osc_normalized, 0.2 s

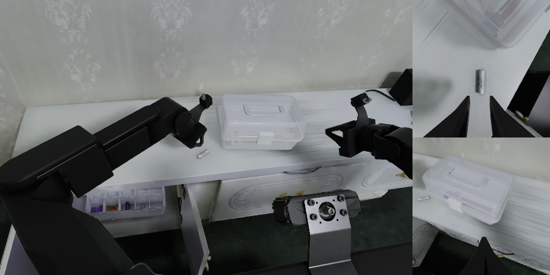R 506 -286 517, 77 27 -58, 34 -94 1, 0. L 611 34 402, 19 -49 -85, -83 -55 13, 24. Base. Camera 80 194 1022, 64 -22 -73, -20 -97 12

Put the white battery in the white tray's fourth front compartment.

[0.000, 0.000, 0.000, 0.000, 0.000, 0.000, 1.00, 0.006, 0.005, -0.003, 0.000, 0.000, 0.000, 0.52, 0.000, 0.000, 0.000]
